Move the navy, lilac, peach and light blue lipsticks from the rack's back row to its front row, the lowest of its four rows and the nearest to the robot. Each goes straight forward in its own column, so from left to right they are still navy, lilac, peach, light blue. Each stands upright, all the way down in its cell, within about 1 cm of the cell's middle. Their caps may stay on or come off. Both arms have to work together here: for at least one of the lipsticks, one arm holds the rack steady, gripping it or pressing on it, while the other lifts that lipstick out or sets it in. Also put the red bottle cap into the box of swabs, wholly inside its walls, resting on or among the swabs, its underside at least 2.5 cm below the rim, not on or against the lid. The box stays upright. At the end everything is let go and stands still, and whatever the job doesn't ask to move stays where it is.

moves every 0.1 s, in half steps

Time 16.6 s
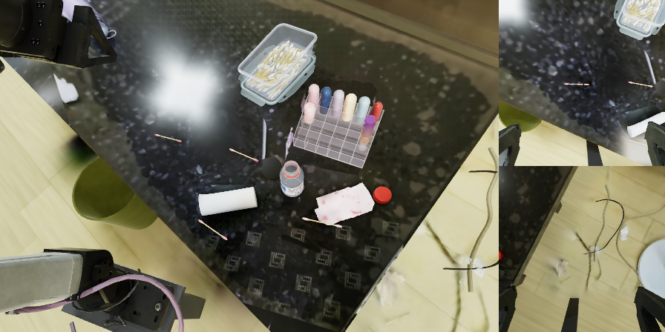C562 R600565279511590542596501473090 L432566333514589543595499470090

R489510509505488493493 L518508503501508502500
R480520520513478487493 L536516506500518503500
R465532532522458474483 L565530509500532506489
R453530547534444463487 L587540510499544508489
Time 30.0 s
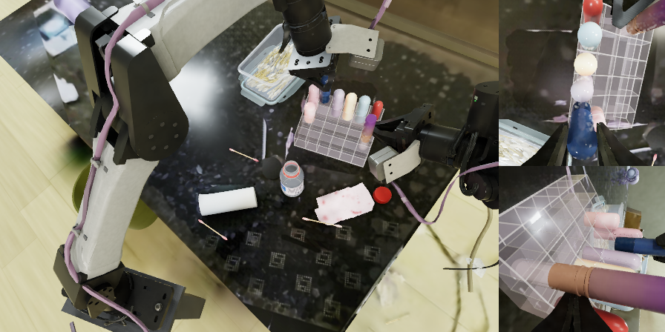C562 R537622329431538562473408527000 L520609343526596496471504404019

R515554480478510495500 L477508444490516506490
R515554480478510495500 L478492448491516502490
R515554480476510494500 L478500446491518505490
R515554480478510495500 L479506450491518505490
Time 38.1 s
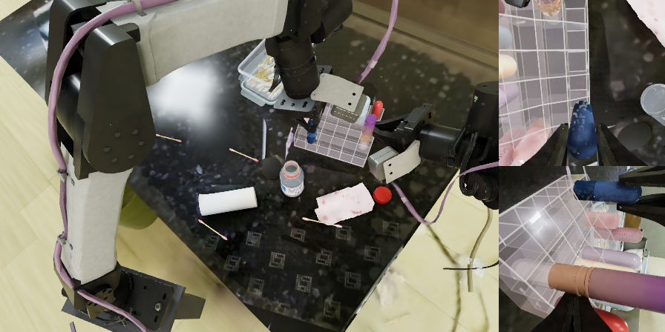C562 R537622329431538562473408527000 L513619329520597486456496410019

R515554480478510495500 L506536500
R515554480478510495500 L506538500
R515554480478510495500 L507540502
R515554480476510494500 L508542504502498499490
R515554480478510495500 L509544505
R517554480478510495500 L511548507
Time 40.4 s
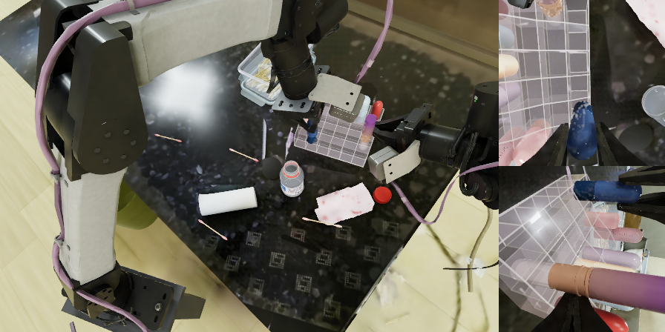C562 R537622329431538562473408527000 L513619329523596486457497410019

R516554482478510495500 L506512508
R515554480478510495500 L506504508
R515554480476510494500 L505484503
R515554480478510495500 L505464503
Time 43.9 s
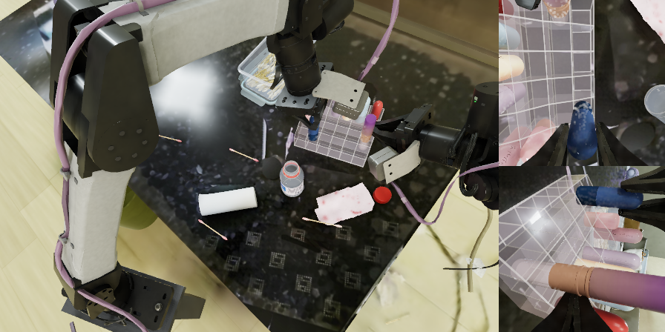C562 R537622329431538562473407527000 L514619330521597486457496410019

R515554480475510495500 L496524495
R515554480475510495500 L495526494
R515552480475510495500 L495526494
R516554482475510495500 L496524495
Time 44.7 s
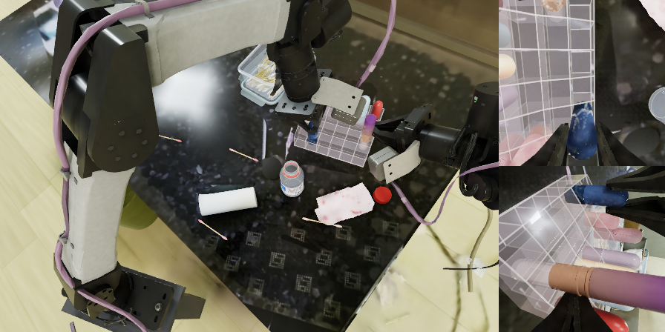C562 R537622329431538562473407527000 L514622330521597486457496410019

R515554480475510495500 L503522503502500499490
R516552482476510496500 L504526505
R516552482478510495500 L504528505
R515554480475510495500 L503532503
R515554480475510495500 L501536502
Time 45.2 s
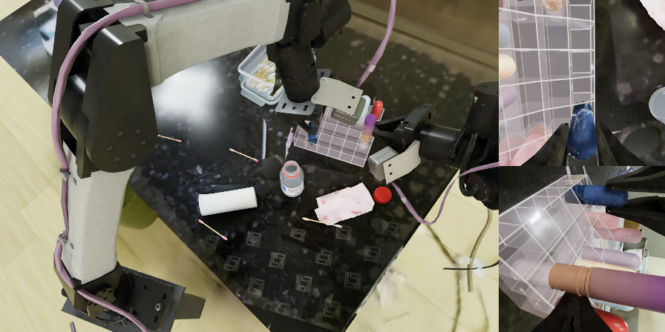C562 R537622329431538562473407527000 L514622330521597486457497410019

R516554482475510495500 L500536500
R516554482475510495500 L499538498
R515554480475510495500 L500538500
R515554480475510495500 L500538500
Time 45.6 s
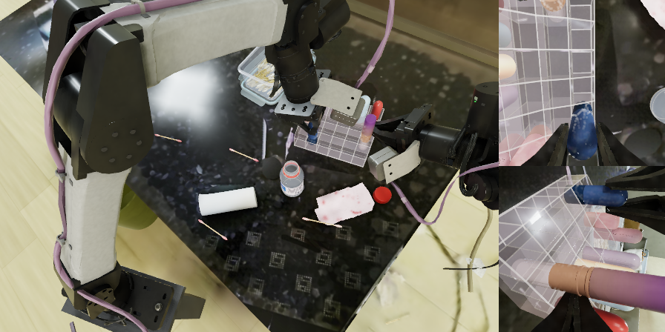C562 R537622329431538562473407527000 L514622330522597487457498410019

R515552480476510496500 L500538500
R515554480475510495500 L500538500
R515552480475510495500 L500538500
R515552480475510495500 L500536500
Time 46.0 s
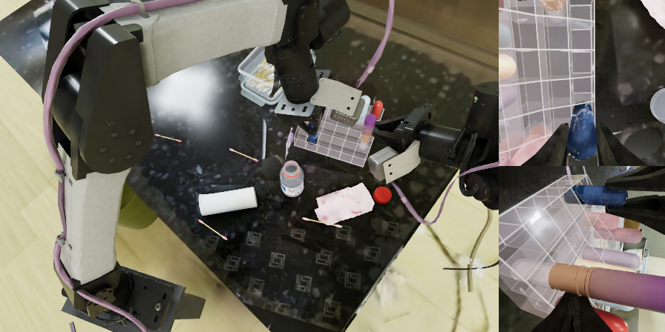C562 R537622329431538562473407527000 L514622330522597487457498410019

R516552482478510495500 L500536500
R515554480475510495500 L500536500
R515552480475510495500 L499528498
R516552482475510495500 L497520497495500504490
R515554480475510495500 L497514497495500504490
R515554480475510495500 L496506495494500505490
R515554480475510495500 L497498497495500507490
R515554480475510495500 L496490495495500507490
R515554480476510496500 L496492495494500505490
R515554480476510496500 L492506494494500508490
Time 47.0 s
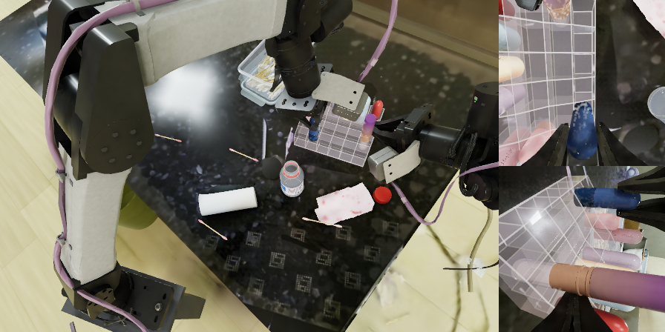C562 R537622329432538562473408527000 L514619330522597488457499410019

R515552480476510496500 L492512494494500508490
R515552480478510495500 L492514494494500508490
R515552480478510495500 L492518494494500508490
R515554480475510495500 L492518494494500508490
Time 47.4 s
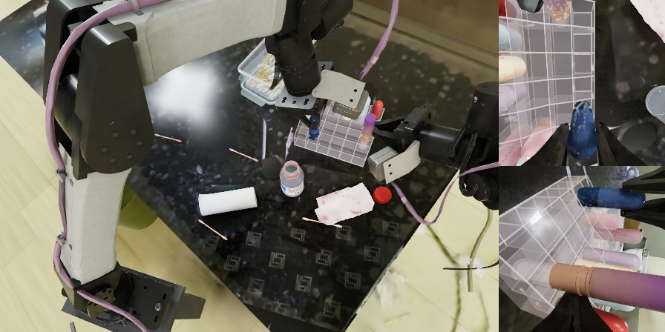C562 R537622329432538562473408527000 L514618330522597487457498410019

R515552480476510496500 L492520494495500507490
R515552480476510496500 L493518495494500505490
R515552480476510496500 L495510497
R515552480476510496500 L497506497
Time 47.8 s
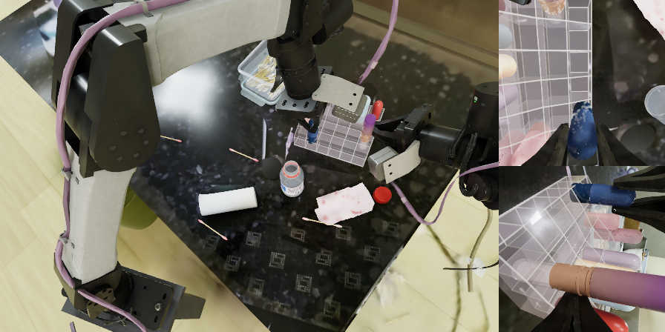C562 R537622329432538562473408527000 L514621330520597485457495410019

R515552480476510496500 L497502497
R515552480478510495500 L496500498
R515552480476510496500 L497500497
R515552480476510496500 L497500497
R515552480478510495500 L496500498
R515552480476510494500 L496500498
R515552480475510495500 L497500497
R515552480476510496500 L497500497
R515552480476510496500 L497500497
R515552480475510495500 L497500497
R515552480476510494500 L499500496
R515552480476510496500 L499500496
R515552480476510496500 L497500497
R515552480476510494500
R515552480476510494500 L497500497
R515552480476510496500 L499500496
R515554480475510495500 L499508496
R515552480478510495500 L497516497
R515552480476510496500 L497520497
R515552480476510496500 L499522498500500500490
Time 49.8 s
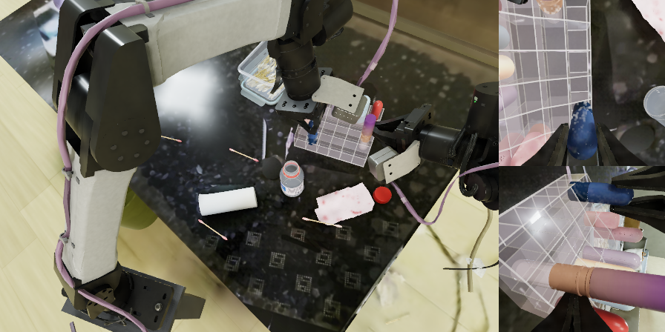C562 R537622329432538562473407527000 L514621329520597484457494410019

R515552480475510495500 L500520500
R515552480476510494500 L500518503
R515552480478510495500 L501518504504500499490
R515552480478510495500 L504520507
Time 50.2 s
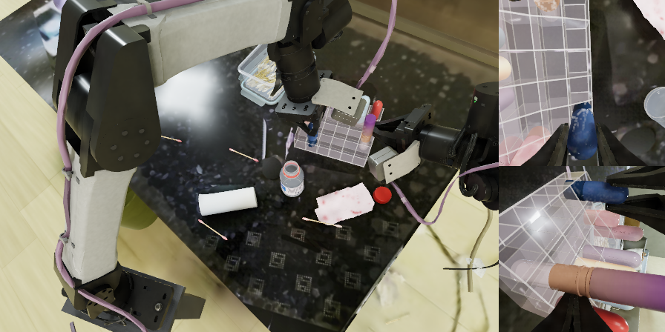C562 R537622329432538562473407527000 L514622329520597484457494410019

R515552480475510495500 L508520509507500496490
R515552480475510495500 L507518512507500496490
R515554480475510495500 L507520512507500496490
R515554480475510495500 L506522513507498496490
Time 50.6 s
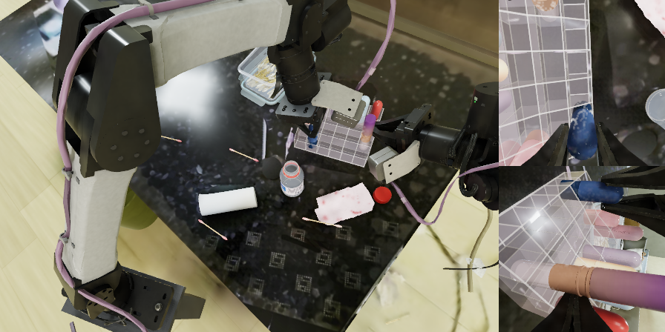C562 R537622329432538562473407527000 L514624329521597484457494410019

R515552480476510494500 L506524513507500496490
R515552480478510495500 L503522513509500498490
R515552480476510496500 L501518510507500499490
R515552480476510494500 L502514512507500499490
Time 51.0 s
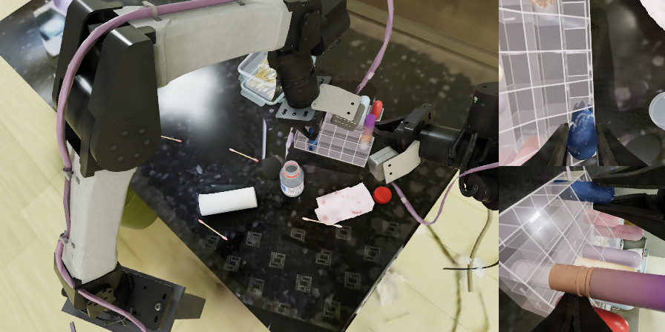C562 R537622329432538562473407527000 L514625329521596484457494410019

R515552480476510494500 L502512512507498499490
R515552480476510494500 L502510512507500499490
R515552480475510495500 L502510512507500499490
R515552480475510495500 L502510512507500499490
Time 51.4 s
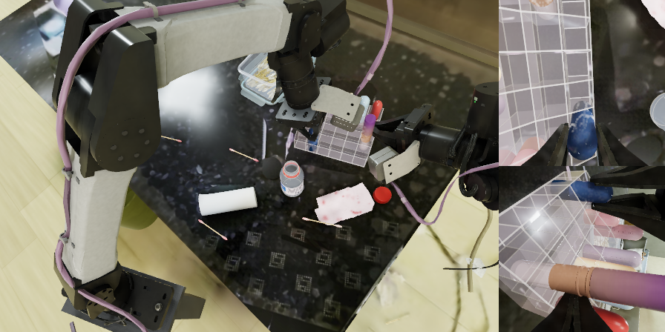C562 R537622329432538562473407527000 L514626329521596484457494410019

R515552480475510495500 L502508512507500499490
R515552480476510496500 L502504512507498499490
R515552480476510494500 L502504512507500499490
R515552480478510495500 L502504512507500499514
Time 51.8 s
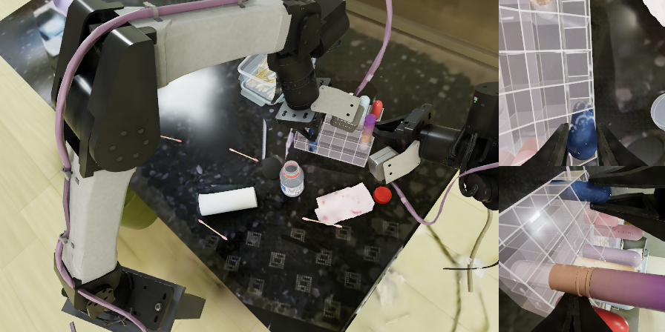C562 R537622329432538562473408527000 L514626329521596484457495410020

R515552480475510495500 L502504512506500500513
R515552480475510495500 L502504512506500500510
R515552480475510495500 L508496509
R515552480476510494500 L508496509
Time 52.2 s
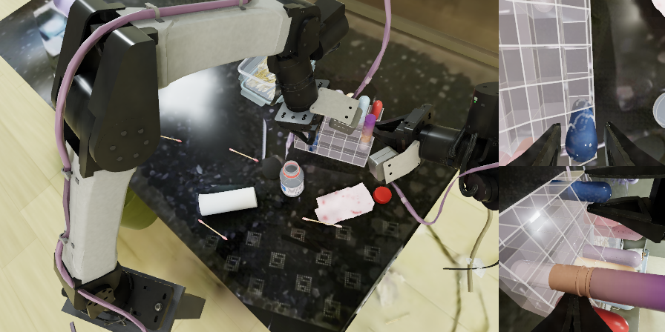C562 R537622329432538562473408527000 L513627329520597485457495410031

R515552480478510495500 L508496509
R515552480476510496500 L505478503
R515552480475510495500 L506460500
R515552480475510495500 L504428499502494496508
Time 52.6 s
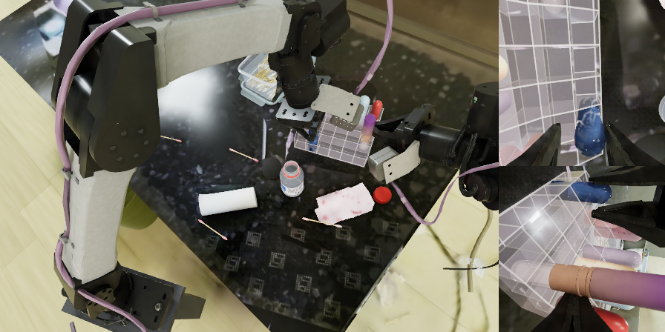C562 R537622329432538562473408527000 L514626330521597488457498410032

R515552480476510496500 L505402493498490494508
R515552480478510495500 L519390507498480488505
R515552480475510495500 L533384524501472483500
R515552480476510496500 L542410535500470482500
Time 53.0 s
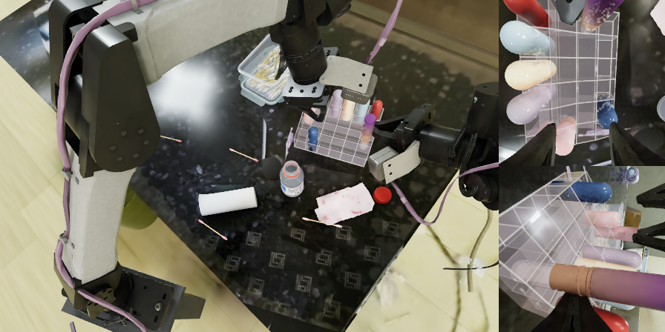C562 R537622329432538562473408527000 L519612335527596494464504407038

R515552480476510496500 L541448533497470484500
R515552480478510495500 L537486526492474491500
R515552480478510495500 L521510509489482496500
R515552480476510496500 L513518503486488499500
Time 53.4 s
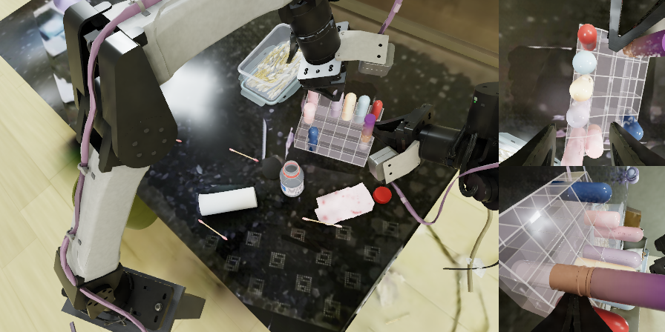C562 R537622329432538562473408527000 L524609341532595499474507404038

R515552480476510496500 L510516499489494499500
R515552480476510496500 L513514503489496499500
R515552480476510496500 L509518498489496499500
R515552480478510495500 L502516493487496497500
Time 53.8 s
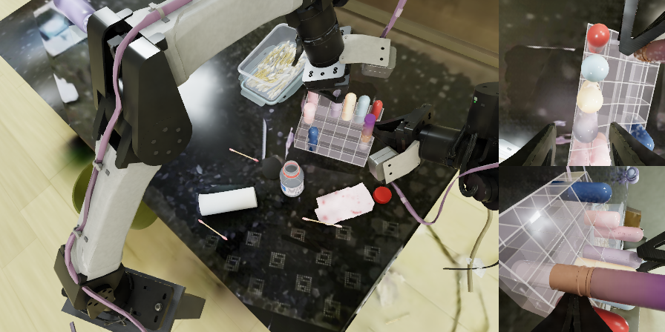C562 R537622329432538562473408527000 L526613342531595498475506403038

R515552480475510495500 L499512490487498497500
R515552480476510496500 L499514490487498497500
R515552480476510496500 L499514490487498497500
R515552480475510495500 L501514489489498496500
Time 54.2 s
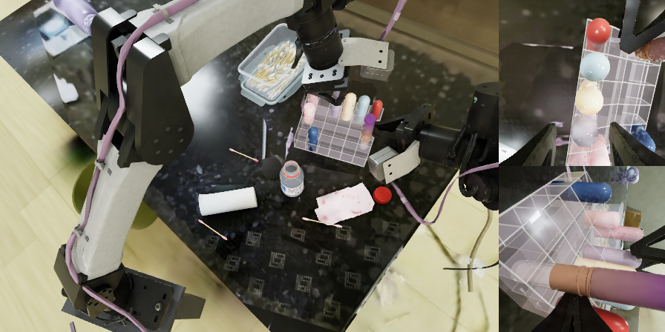C562 R537622329432538562473408527000 L526614342530595496476504403038

R515552480476510494500 L501514489489498496500
R515552480478510495500 L501510489490498498500
R515552480476510496500 L504502492492498496500
R515552480476510496500 L505500493493498495500
R515552480476510496500 L505500493493498495500
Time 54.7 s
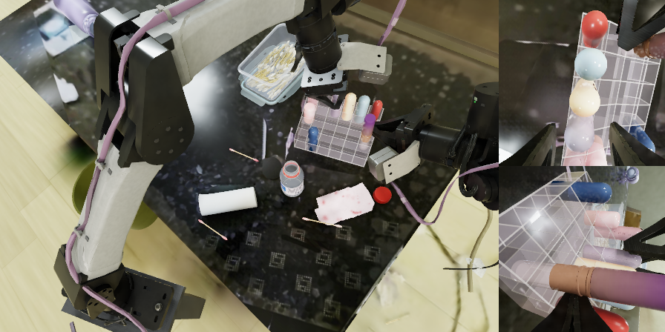C562 R537622329432538562473408527000 L525616342530595495476503403038

R515552480478510495500 L505500493493498495500
R515552480478510495500 L504500492492498496500
R515552480475510495500 L502500490492498496500
R515552480475510495500 L500500494493498498500
